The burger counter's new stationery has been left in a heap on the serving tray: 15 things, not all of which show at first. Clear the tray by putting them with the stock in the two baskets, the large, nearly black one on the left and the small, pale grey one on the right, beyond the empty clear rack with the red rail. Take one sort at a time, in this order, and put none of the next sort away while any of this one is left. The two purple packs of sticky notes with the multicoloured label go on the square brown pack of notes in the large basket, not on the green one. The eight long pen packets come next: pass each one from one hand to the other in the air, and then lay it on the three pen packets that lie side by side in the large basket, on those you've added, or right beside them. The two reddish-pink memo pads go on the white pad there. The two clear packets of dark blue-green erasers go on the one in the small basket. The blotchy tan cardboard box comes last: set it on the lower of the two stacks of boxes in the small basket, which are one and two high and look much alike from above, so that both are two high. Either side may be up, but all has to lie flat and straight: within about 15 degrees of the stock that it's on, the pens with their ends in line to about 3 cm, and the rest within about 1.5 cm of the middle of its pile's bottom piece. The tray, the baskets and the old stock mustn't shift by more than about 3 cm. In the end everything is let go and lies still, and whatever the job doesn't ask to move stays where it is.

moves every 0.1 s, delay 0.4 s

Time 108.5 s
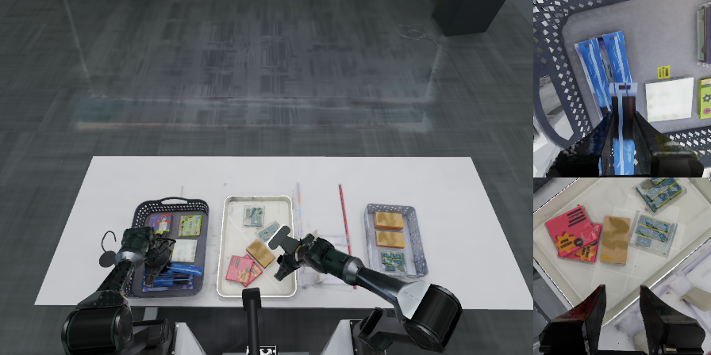C557 R509730324470591528565498576037 L413737318499600499513501599019

R524506501 L491526494501493499490
R521505500498501498500 L495518497501496500490
R520505500 L499512498
R519505499498502499500 L501508499
R516506498 L502507499
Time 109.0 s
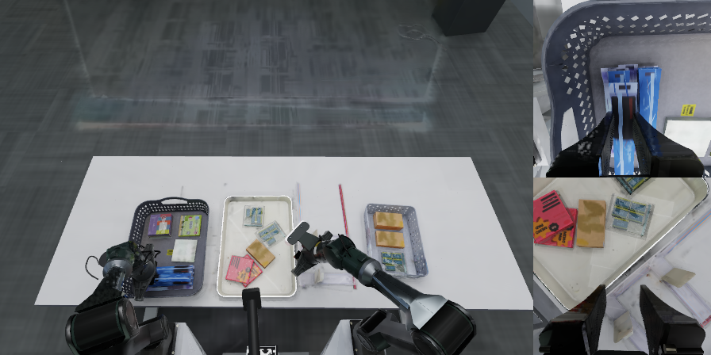C557 R521730327472592528568498573037 L403745311500600500497500600019

R513506498 L502506499
R512506498 L502505498
R511505498498501499500 L502505498
R511505498 L502505498
R510505498 L502505498
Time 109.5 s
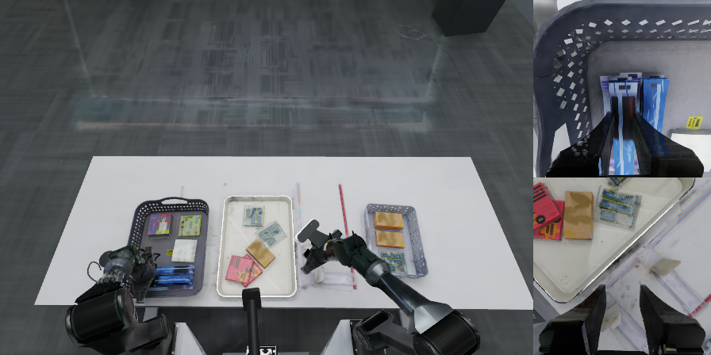C557 R528730328473592529569498572037 L402749311500600501496499600019

R507506497 L502504498
R505506496 L503503498
R503505496 L503502498
R503505496 L503502498
R503505496 L502501498
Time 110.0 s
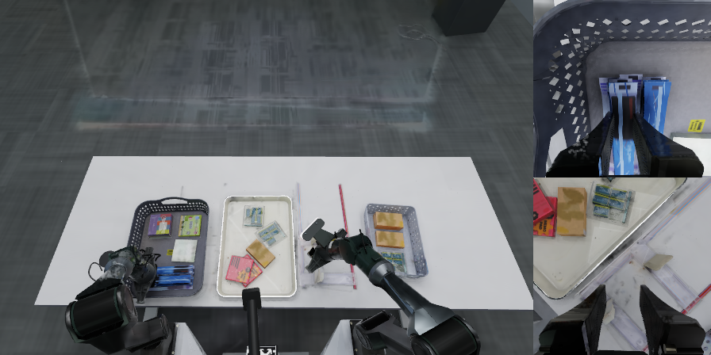C557 R531730329474592529570498571037 L402751311500600501495499600019

R503505496
R502504497
R501503498
hold
hold
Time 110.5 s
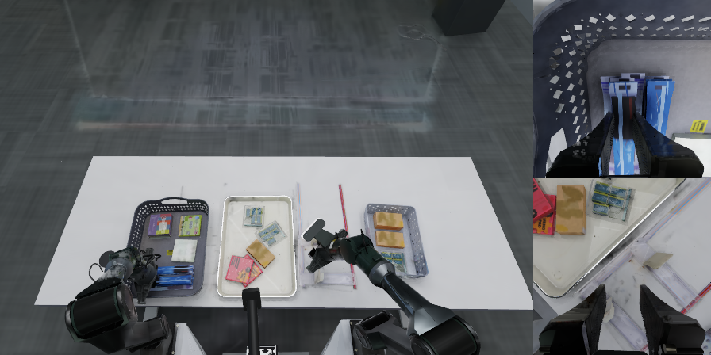C557 R532731328474592528570498572037 L403751311500600500494500600019

hold
hold
L500500500500500500522
L500500500500500500522
L500499500499500500514
hold
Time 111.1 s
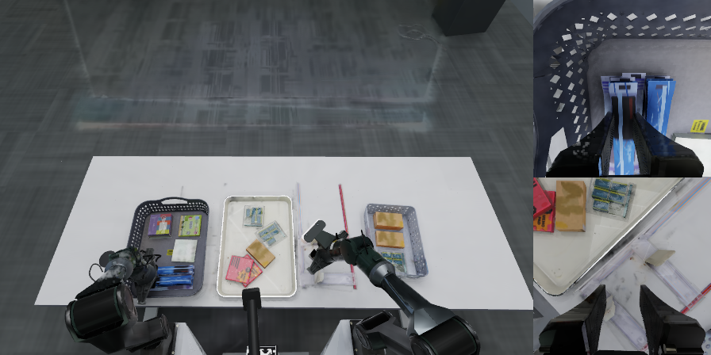C557 R532732328474593527570499571037 L403751311500600500494500600019

L503485500500502500500
L504470502
L513469504501510501500
L520476505501518502500
L525484505501523502500
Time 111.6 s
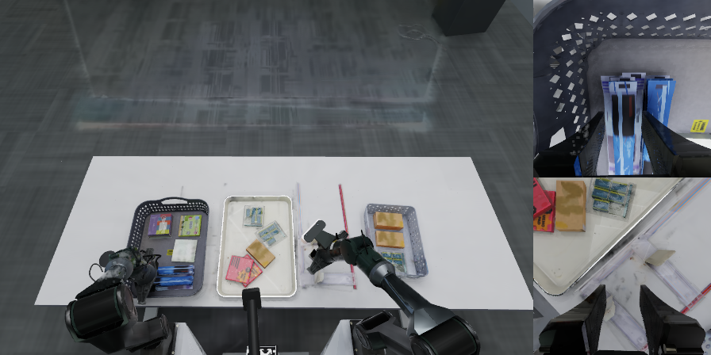C557 R532732328474593527570499571037 L403751311500600500495500600039

L527486505502524503500
L527486506502524503500
L527486507503524503500
L528486508503524503500
L528487508503524503500
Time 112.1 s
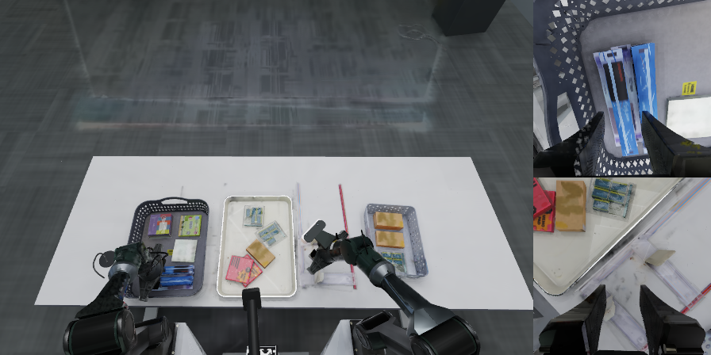C557 R532732328474593527570499571037 L411743312501600501513499599039

L528487508503524503500
L528488507503524503500
L529489508503524503500
L529490508503524503500
L530493508503524503500
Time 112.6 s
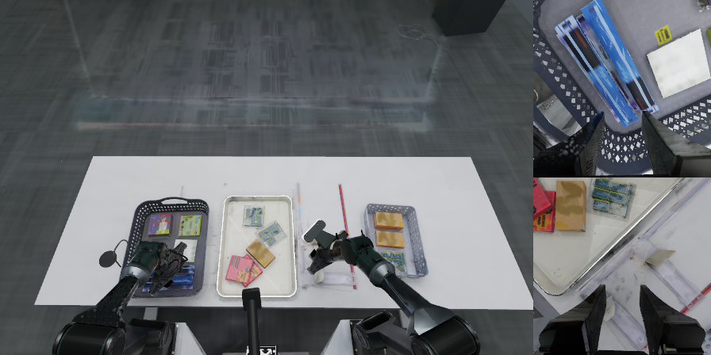C557 R532732328474593527570499571037 L423739314499600504547497588039

L530495508503524503500
L530497508503524503500
L531498509503525503500
L531500510503525502500
L532500511504525502500
